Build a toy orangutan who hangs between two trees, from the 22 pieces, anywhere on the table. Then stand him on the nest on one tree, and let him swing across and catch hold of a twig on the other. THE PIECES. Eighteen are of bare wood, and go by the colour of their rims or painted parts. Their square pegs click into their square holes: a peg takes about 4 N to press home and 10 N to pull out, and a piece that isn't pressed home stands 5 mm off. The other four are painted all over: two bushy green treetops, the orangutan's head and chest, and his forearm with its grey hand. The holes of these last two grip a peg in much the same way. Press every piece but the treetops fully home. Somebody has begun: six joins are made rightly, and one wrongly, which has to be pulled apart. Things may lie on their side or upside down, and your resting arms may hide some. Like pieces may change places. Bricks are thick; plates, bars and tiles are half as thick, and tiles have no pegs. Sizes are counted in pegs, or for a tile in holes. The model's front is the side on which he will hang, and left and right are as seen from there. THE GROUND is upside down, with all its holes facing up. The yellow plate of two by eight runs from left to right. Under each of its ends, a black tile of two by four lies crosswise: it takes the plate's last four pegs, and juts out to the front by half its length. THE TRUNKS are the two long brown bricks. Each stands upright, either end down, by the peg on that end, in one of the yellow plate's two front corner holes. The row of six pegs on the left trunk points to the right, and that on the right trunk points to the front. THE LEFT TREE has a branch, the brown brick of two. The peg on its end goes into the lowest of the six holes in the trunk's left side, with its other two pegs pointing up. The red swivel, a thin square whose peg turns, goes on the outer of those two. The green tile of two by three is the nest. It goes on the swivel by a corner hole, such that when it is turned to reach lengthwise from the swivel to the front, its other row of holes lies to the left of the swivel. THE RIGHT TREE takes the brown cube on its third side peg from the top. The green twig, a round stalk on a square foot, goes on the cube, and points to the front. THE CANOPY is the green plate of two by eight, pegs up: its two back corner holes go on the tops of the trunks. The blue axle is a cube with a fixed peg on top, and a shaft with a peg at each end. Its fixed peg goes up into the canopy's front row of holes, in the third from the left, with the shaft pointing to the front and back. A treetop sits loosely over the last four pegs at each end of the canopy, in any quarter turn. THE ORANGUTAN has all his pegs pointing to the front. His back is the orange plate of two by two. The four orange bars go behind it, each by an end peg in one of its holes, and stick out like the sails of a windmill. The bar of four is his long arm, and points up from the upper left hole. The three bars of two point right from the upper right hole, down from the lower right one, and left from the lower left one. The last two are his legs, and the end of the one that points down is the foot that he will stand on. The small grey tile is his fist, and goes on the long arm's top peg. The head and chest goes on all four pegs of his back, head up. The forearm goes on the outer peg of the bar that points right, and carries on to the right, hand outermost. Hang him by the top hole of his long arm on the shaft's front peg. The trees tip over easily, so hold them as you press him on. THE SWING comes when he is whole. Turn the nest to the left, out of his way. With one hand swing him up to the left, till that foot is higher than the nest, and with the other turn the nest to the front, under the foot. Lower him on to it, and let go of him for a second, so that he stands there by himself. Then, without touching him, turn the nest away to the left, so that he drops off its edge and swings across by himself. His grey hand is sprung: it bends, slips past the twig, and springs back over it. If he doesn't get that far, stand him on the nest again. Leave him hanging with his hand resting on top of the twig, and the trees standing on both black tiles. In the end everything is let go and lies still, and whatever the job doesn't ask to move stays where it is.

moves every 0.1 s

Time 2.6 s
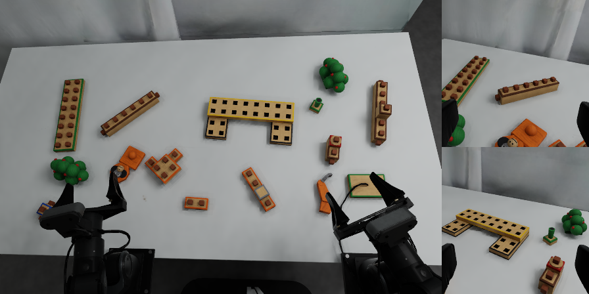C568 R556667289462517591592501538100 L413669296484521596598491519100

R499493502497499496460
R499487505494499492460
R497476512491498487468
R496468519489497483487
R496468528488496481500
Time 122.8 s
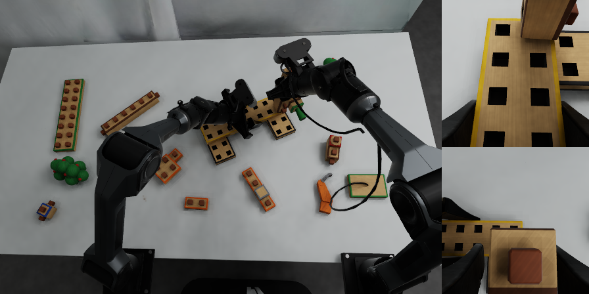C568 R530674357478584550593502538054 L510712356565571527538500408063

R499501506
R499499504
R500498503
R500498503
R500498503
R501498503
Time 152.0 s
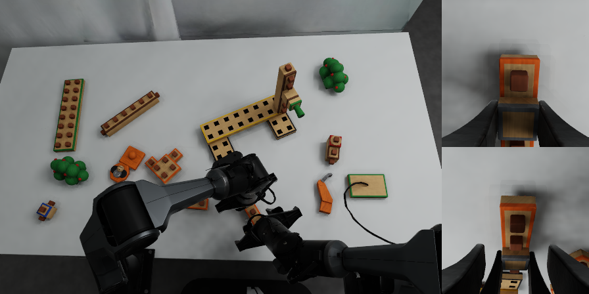C568 R509702278477587544412501453052 L502708291500600500588500547030

R499518503 L500510500
R499521502 L499512500498500500490
R500522504 L498510499
R500520506 L496508499
R501517506 L496506498
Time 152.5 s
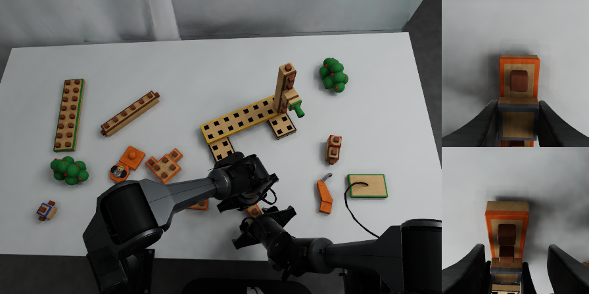C568 R506709280476586544412501452052 L503710291501600501588499547030

R502512503 L496505498
R502510502 L496505498
R503510502 L496505498
R502511503 L496504499
R502511503 L497502500
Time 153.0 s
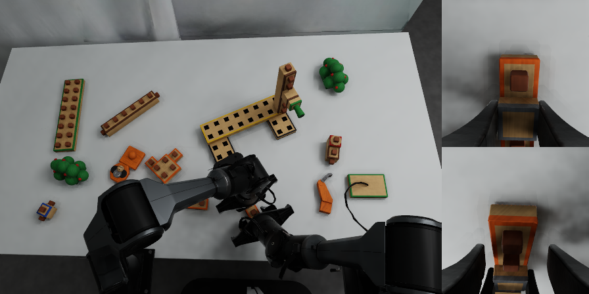C568 R506712281477586544412501452052 L502711291500600499588500547030

R502511503 L499501500
R502508502
R502506501
R503504500
R503503500
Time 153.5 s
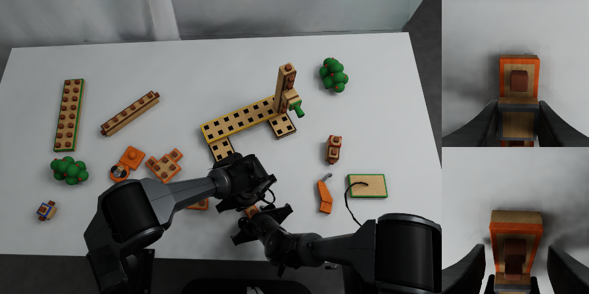C568 R506714282477587544412501452052 L501711291500600499588501547030

R503503500
R503503500
R502502499
R502502499
R502501499
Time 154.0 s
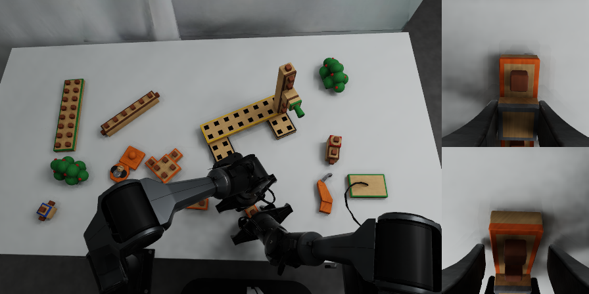C568 R506714282476587543412500452052 L501711291500600499588501547030

R502501500
R502501500
R502501500
hold
R501500500500500501460
R500500500500500501460
R500500500500500501462
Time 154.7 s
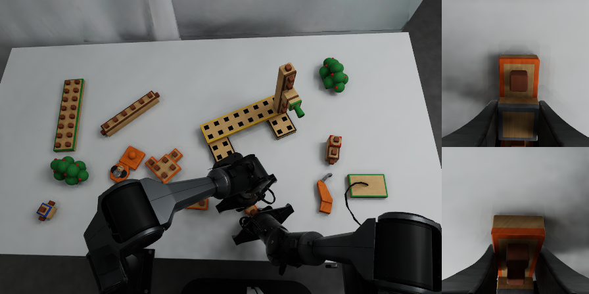C568 R506715282477587543412500453031 L502711291500600499588500547030

R499499500501500500470
R499499500501500500470
R499499500501500500470
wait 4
R506510492496501498490 L503493502501500498490
R513521483491501496490 L506487503502500496490
R514524482490501495490 L507485504502500496490
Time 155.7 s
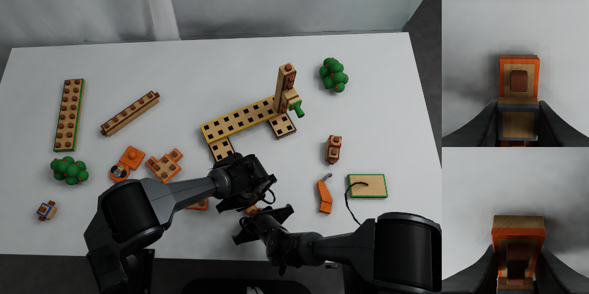C568 R506715282477587543412500453031 L502712291500600499588500547030

R520531474486502493490 L510479505503500494490
R526539466482503491490 L513472507504500492490
R529543461479503491490 L514468508505499491490
R533546456476503490490 L516464509506499490490
R532544456477503491490 L515465508505500491490
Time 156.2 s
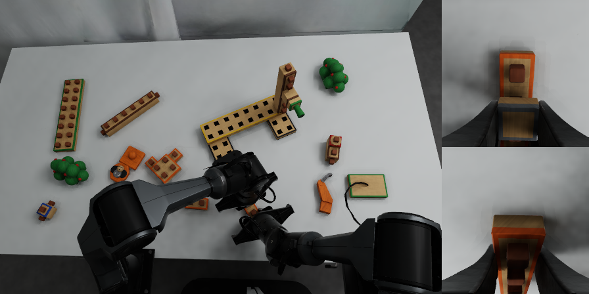C568 R506715282477588543411500454031 L503706292504600501588496547030

R531543456478503491490 L513478507504500493490
R524534466483502493490 L507490504502500496490
R517525476488501496490 L505494503502499497490
R512519482491500497490 L505494503502499497490
R513520481490501497490 L504493502
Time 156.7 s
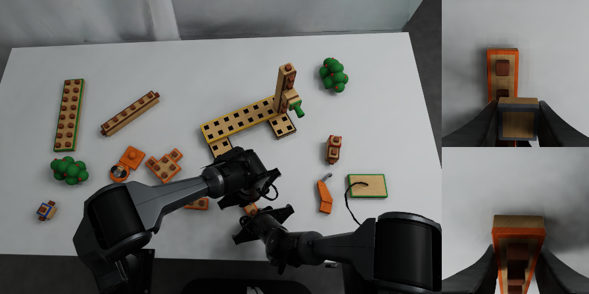C568 R506715282477588543411499454031 L505703293507600503588492547030

R509515486493500497490 L503494502
R506511490495500498490 L503496502
R505508492496499499490 L502498502
R504508494497499498490
R503506496498500499490
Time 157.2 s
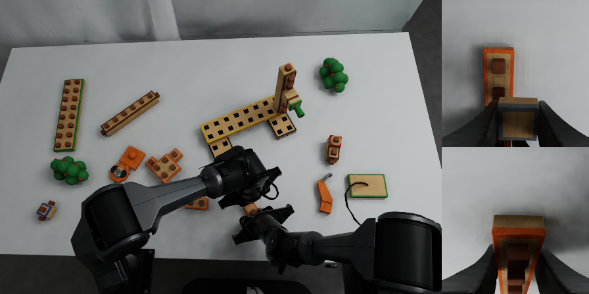C568 R506715282477587543411499454031 L506702293509600504587490548030

R503504497499500499490
R503504498499499499490
R501502499500499499490
R500500500501499500490
R499499502
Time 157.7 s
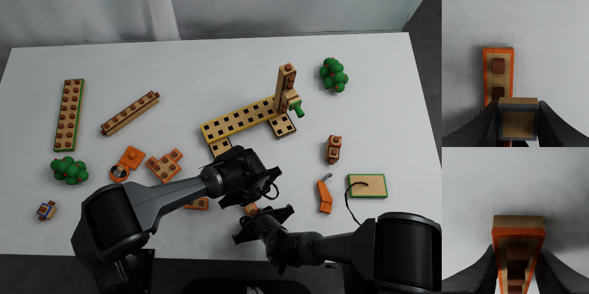C568 R506715282477587543411499454031 L506702293509600504587490548030

hold
hold
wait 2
R500499500501498500514
R499499499501498500509
R500500499500499500506
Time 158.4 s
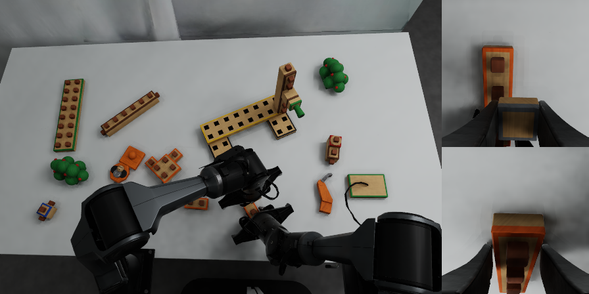C568 R506715282476587544412500453039 L506702293509600504587490548030

hold
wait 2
R502489498 L493489505502503497490
R504477496500501500500 L487477511505506494490
R508466497498507503500 L475463517509511491490
R511460498496512506500 L466456520512514490490
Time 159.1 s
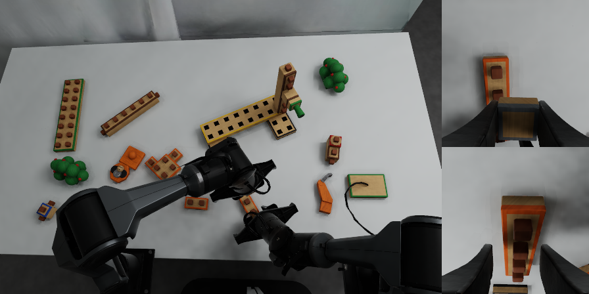C568 R508708282477587544410498457039 L502692297518598510589479541030

R509468502496514508500 L464460517513514492490
R507478505496514508500 L467466513513512493490
R504484508496514509500 L470473510512511495490
R504486509496515509500 L469475508513510496490
R505486510496517510500 L468475506514510496490
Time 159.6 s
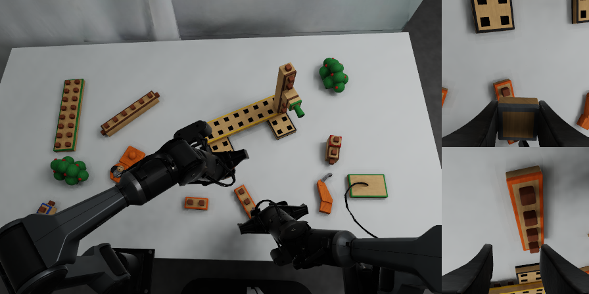C568 R512700284476587544404487474039 L489677303532592524590463522030

R505488509496516510500 L471478505513509497490
R506487509496516510500 L469479504515510498490
R508487509495517511500 L467479502516510499490
R507489507496515509500 L472484501514508499490
R509489507496516510500 L471484500516508500490
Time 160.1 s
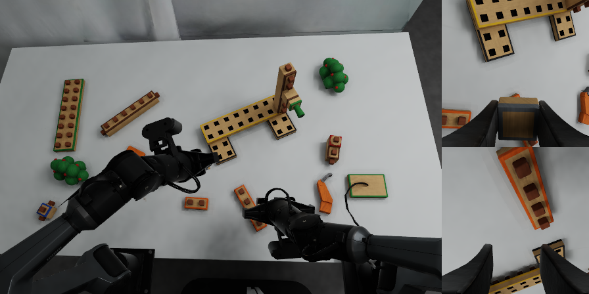C568 R514695287474585545404474495039 L476667304540584538590456503030

R510488508495518511500 L468483499518509501490
R508490507496514509500 L475488499514507501490
R509490507496515509500 L474488497516507503490
R510488508495518511500 L471488495518507503490
R512486509495521513500 L466488493522507505490
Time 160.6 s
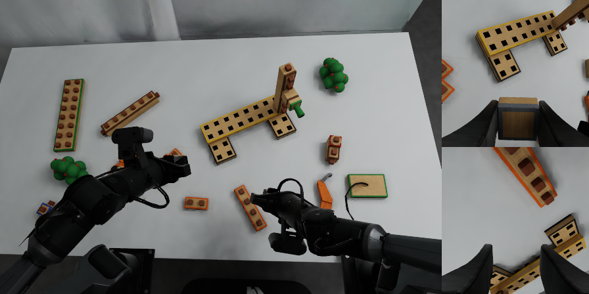C568 R518691290473584547409462517039 L464660303543573553589458484030

R513485509494522514500 L466488493523507507490
R514485509494521515500 L468492492523506508490
R514486508494521515500 L469495492523506510490
R513486507495521515500 L471497492522505511490
R513486507495521515500 L472496491522504512490
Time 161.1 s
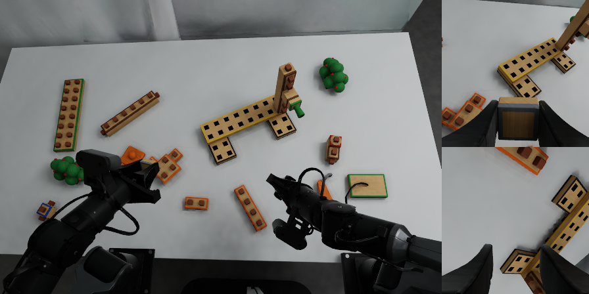C568 R524685293472582550426449543039 L450655299542555572591476466030

R513485507495521515500 L475497491522503512490
R514486506494521516500 L477499490522502513490
R514486505494521516500 L485501494514501509490
R514486505495520516500 L492502499507500505490
R513486505495520517500 L497502502503500503490
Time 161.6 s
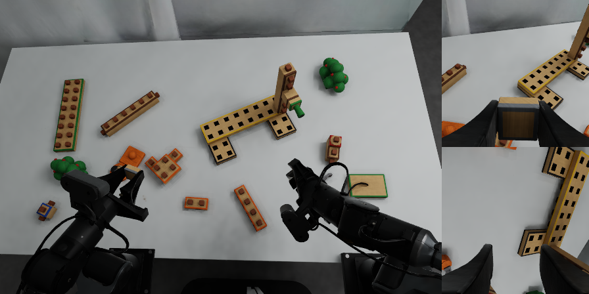C568 R530680296471580553452440564039 L443654296538543582592494461030

R513486504495520517500 L499502502
R513486504495520517500 L500502502
R513485503495520517500 L500502501
R513485503495519518500
R513486502496519518500
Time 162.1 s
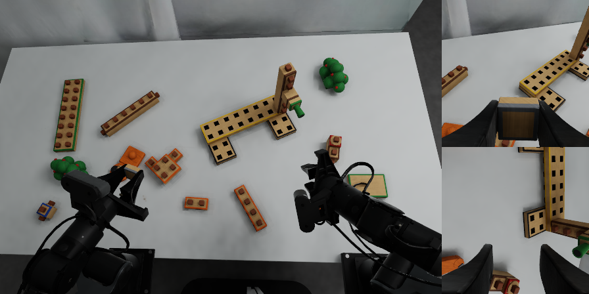C568 R537675297469576557485437576039 L443654296537542583592495461030

R512486502496519518500
R512486502496519519500
R513485501496519519500
R512486500496518519500
R512486500497518519500
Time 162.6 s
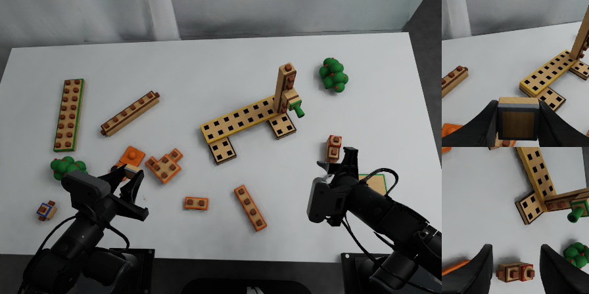C568 R542670297467571562519441578039 L443654296537542583592495461030

R512486500497518519500
R512486500497518520500
R511487500497518520500
R511487499497517520500
R511486498497517520500
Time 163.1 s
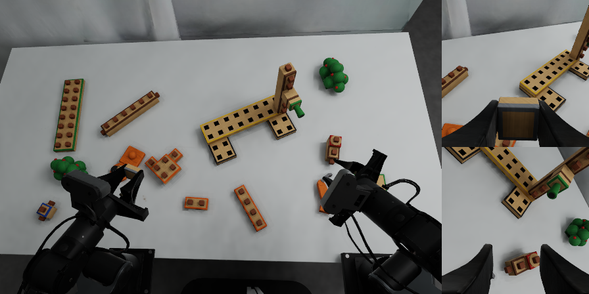C568 R548665297466564569551451571039 L443654296537542583592495461030

R511485498498516520500
R510486497498516521500
R510486497499516521500
R510485497499516522500
R510485497499516522500
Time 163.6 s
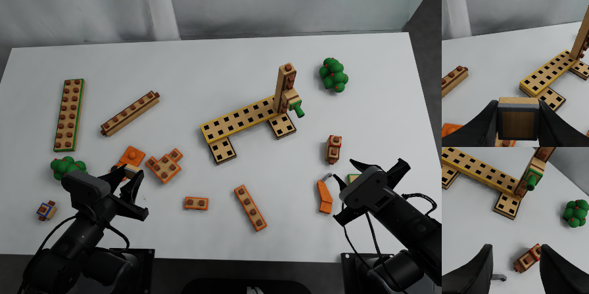C568 R553660295467557575576470557039 L443654296537542583592495461030

R510484496499515522500
R505488497500510516500
R505489497501509514500
R505490497501509514500
R506489498501509514500
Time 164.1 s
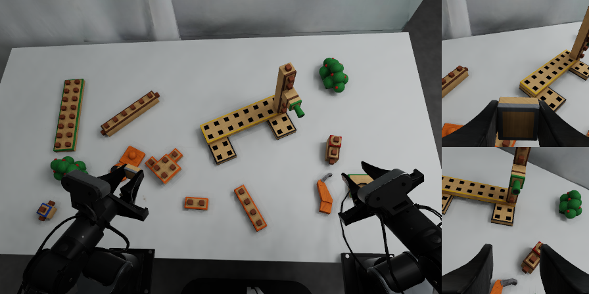C568 R556657294467551580589487544039 L443654296537542583592495461030

R503491499501506510500
R502491498501506510500
R503491498501506511500
R504490497501507513500
R504490498501507512500
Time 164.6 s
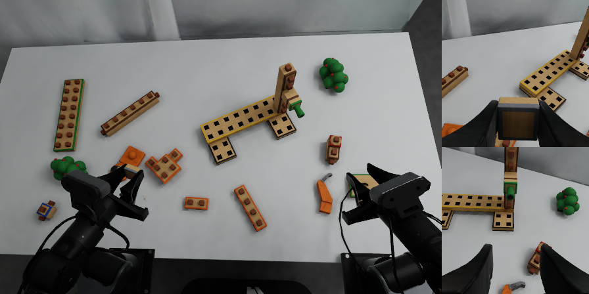C568 R558655293468546583593499536039 L443654296537542583592495461030

R502492499501505509500
R501494500502502505500
R500495500502501503500
R500495501
R499494501
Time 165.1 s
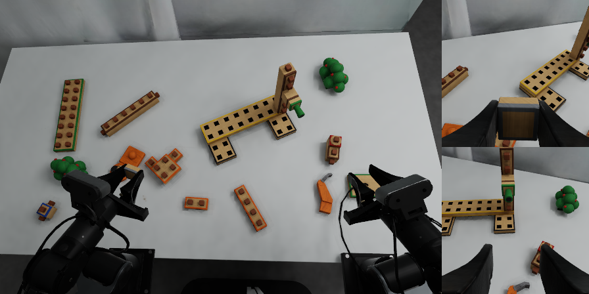C568 R558654292469545584594504533039 L443654296537542583592495461030

R499494501
R499494501
R500495501
R500495501
R500496501
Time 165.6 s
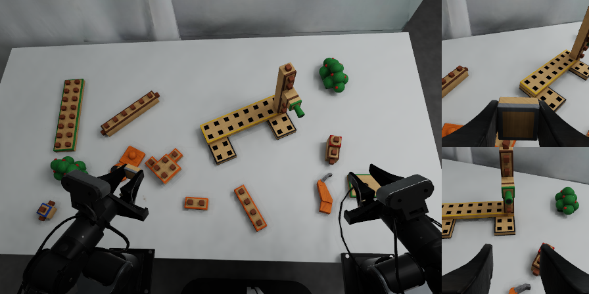C568 R558654292468544584594505533039 L443654296537542583592495461030

R500497501
R500498500
hold
L505500502496500497490
L509501503492501495490
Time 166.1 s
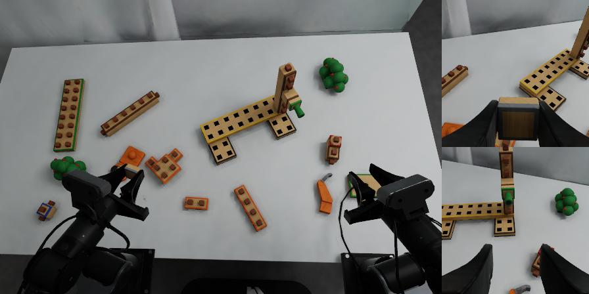C568 R558654292468543584594505533039 L443655297537544582592495461030

L517501505486501492490
L522500505482501489490
L527502505479500489490
L530503504478499489490
L530504504478497490490
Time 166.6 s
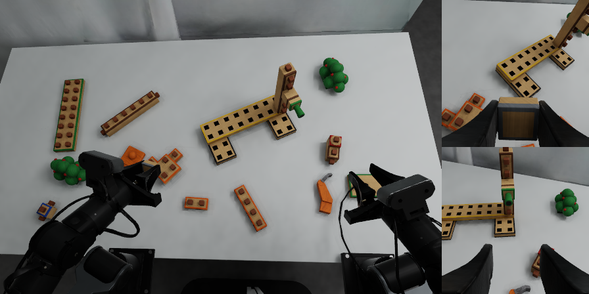C568 R558653292468543584594504533039 L453656299544558568590473465030

L529504504479496492490
L531506503479496493490
L533508502478496494490
L535511500478495496490
L536513498477494497490
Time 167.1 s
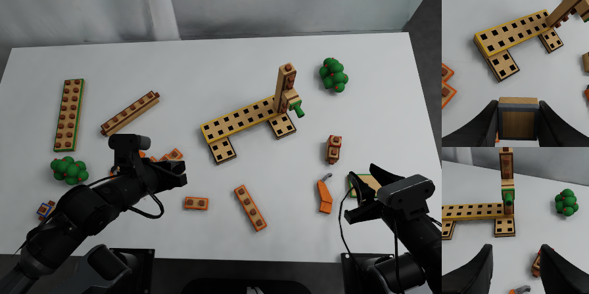C568 R558653292468543584594504533039 L466660300545573551589459481030

L538516496477492498490
L538518495478492500490
L538520492479492502490
L537522490480491504490
L526514492486493503490
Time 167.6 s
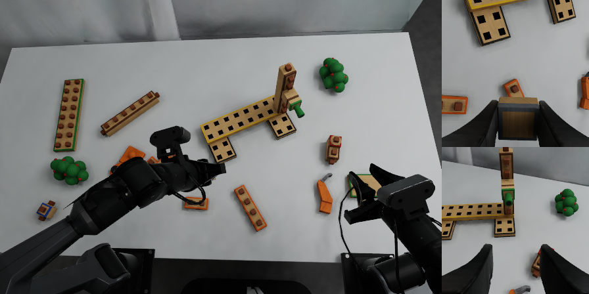C568 R558653292468543584594504533039 L481669298538587531591458504030

L525515491487493504490
L527518489486493505490
L524517488488493505490
L524520486488492506490
L526522483488491507490
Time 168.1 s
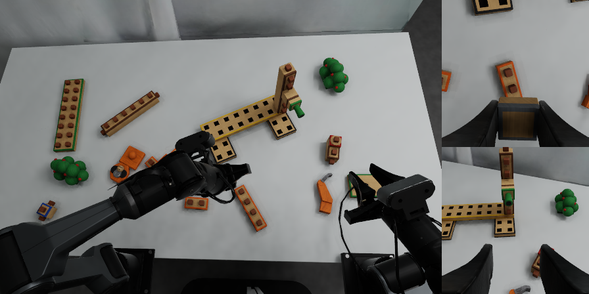C568 R558653292468543584594504533039 L492677294530594519592467519030

L524521484489492507490
L523523482490492508490
L522525480490491509490
L521525480490491509490
L519526478491491510490
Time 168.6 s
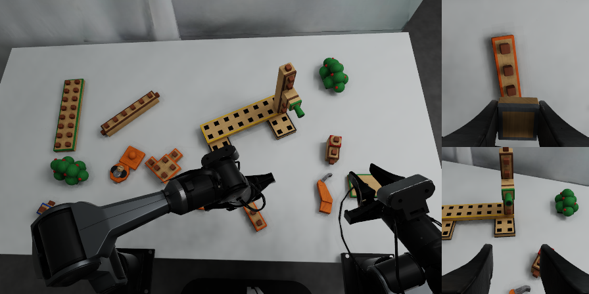C568 R558653292468543584594504533039 L502688288518598509592480534030

L518527477492491511490
L516527476493491511490
L511519481495493508490
L506517486497495506490
L504516489498496505490
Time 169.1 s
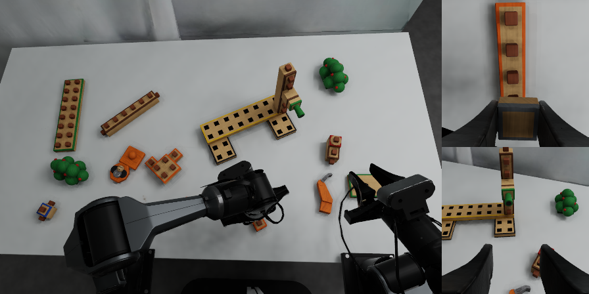C568 R558653292468543584594504533039 L507698281506600503590493543030

L503516490498497504490
L504514492499498503490
L504511494499498502490
L504509494
L504508494
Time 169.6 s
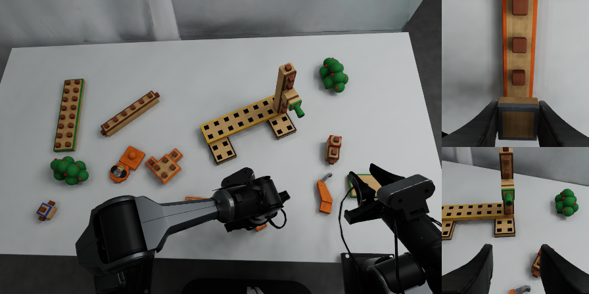C568 R558653292468543584594504533039 L508704279502600502589497546030

L504507494499499502490
L503508494
L502507494
L501504495
L501501496
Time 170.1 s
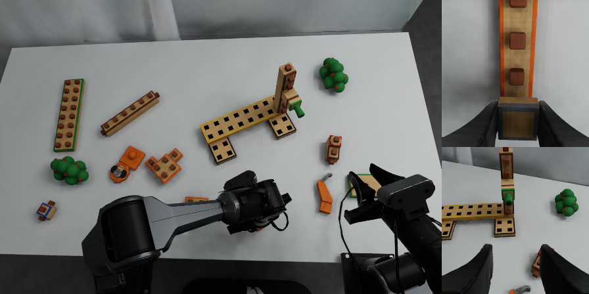C568 R558653292468543584594504533039 L509706278501600502589498546030

L501500496
L500500496
L500500496
L500500496
L500500497
L500500498
hold
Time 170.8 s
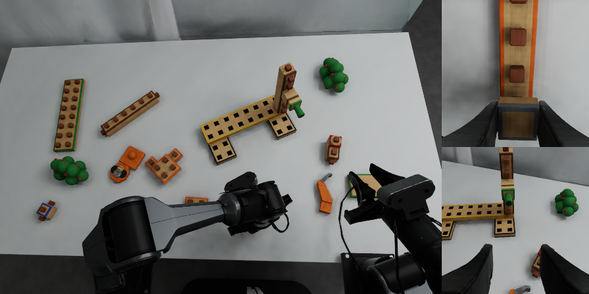C568 R558653292468543584594504533039 L509707278501600502589498546030

hold
hold
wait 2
L499503499499499500490
L498505499
L498506499
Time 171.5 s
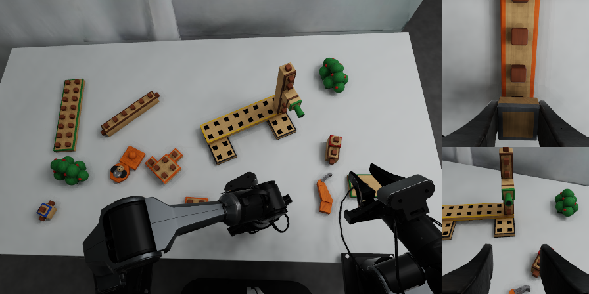C568 R558653292468543584594504533039 L509707277501600501589499547030

L498505499
L498504500
L498503500
L499503500
L499503500
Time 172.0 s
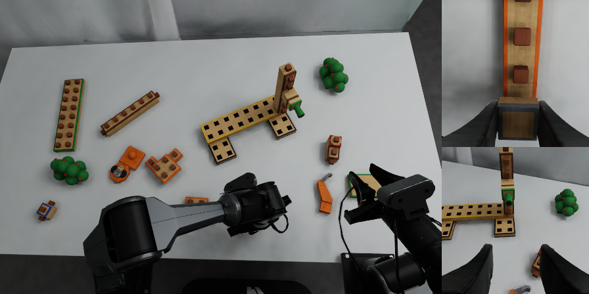C568 R558653292468543584594504533039 L509708277500600501588499547030

L499502500
hold
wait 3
L502501501
L502502501
L502503501
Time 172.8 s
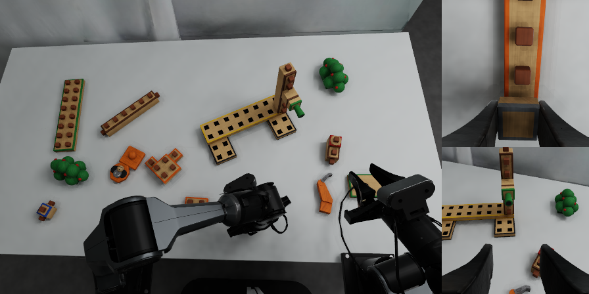C568 R558653292468543584594504533039 L508709277500600501588499547030

L502504501
L502504501
L502504501
L501505500
L501506500
L501506500
L501507501
L502507501
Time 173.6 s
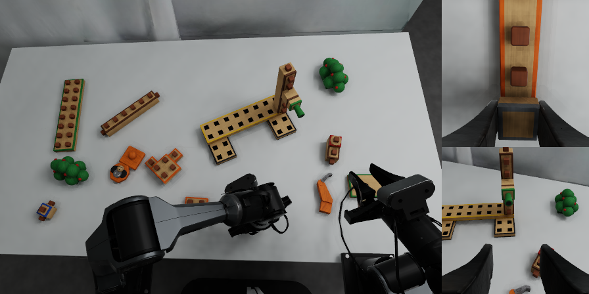C568 R558653292468543584594504533039 L509710277501600501588498547030

L501505501
L501502500
L501502500
L501502500
L501502501
L501502501
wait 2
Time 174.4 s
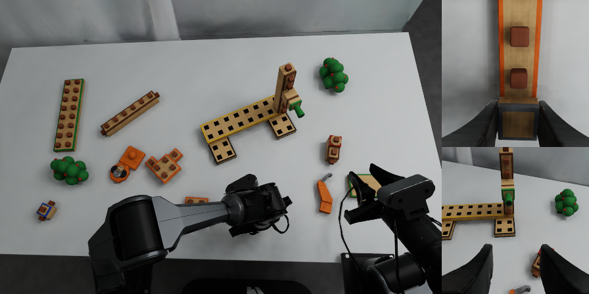C568 R558653292468543584594504533039 L510711277501600501588499547030

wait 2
L499502500
L498504500
L495510498499500502490
L491515497498500505490
L487520496498500506490
L484523494498500507490
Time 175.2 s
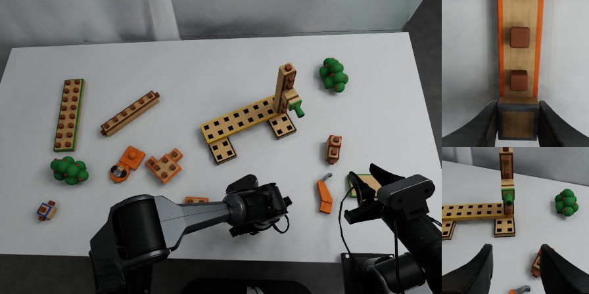C568 R558653292468543584594504533039 L510712277500600501588500547030

L484522495498500507490
L484521495498500507490
L485521495498500507490
L485521495498500507490
L490514497498500504490
L494507498499500502490
L496503499500500501490
L498499499500500500490
L498500499
L498501499
L498501499
L498500499
L498501499
L498501499
L498500500
L498501500
L498501499
L498500499
L498500499
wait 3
L499500500500500500522
L499501500500500500522
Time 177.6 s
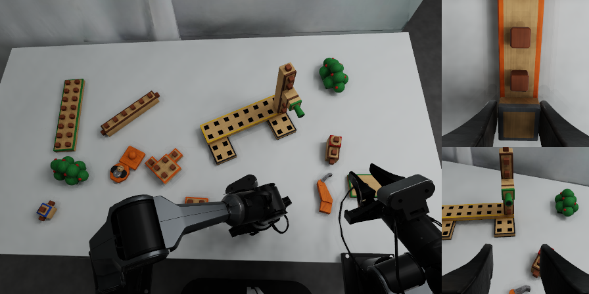C568 R558653292468543584594504533039 L509712277500600501588499547041

L500500500500500500518
L503497501
L504496502
L504497502
L504497501
L503483501
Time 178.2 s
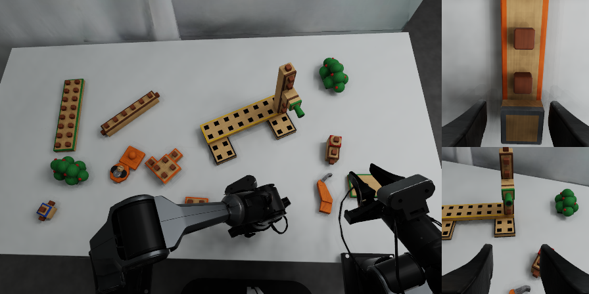C568 R558653292468543584594504533039 L509712277500600501588500547051

L501470501500501500500
L494465505502508501500
L488465509503515502500
L484477513503521503500
L482487516504524503500
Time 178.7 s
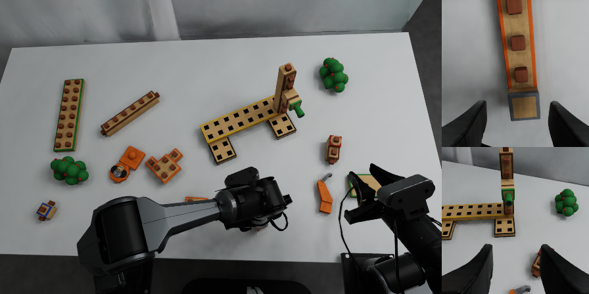C568 R558653292468543584594504533039 L507702279499600502594500533051

L482493517504525503500
L480496516504525504500
L480497516504524505500
L481497515504524505500
L481497515504524505500
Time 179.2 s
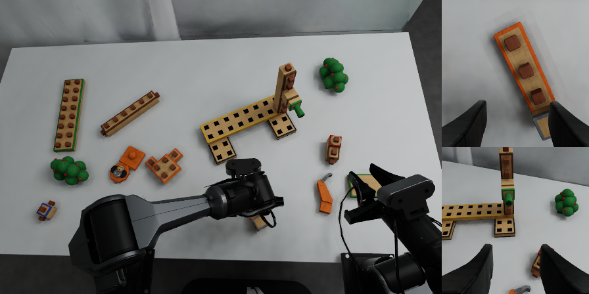C568 R558653292468543584594504533039 L500701285495600507600505500051

L480497515503525505500
L481497515503525505535
L481497515503525505535
L482497514503524505520
L482497514502524506500
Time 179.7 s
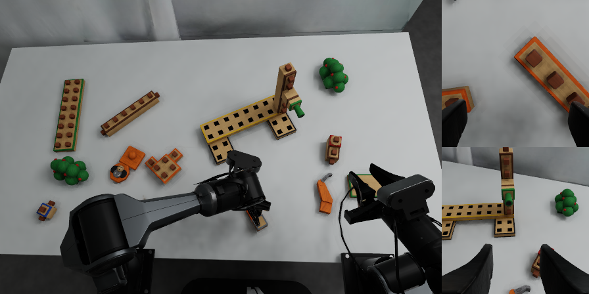C568 R558653292468543584594504533039 L493700290490599511593513467085

L482497513502524506500
L482498513502524506500
L482498513502524506500
L482497513501524506500
L482497512501524507500
